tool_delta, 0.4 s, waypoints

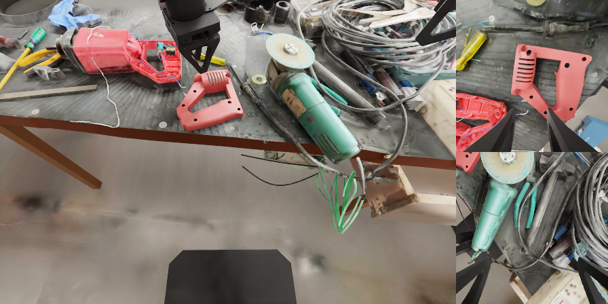R 291 147 298, -27 94 22, 64 0 77, 99. L -52 244 337, 7 100 7, 41 3 -91, 35. Base. Camera 329, 1 87 50, 100 -1 0

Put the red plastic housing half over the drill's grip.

R500500500500500500500 L509557501499505489501 B500500500
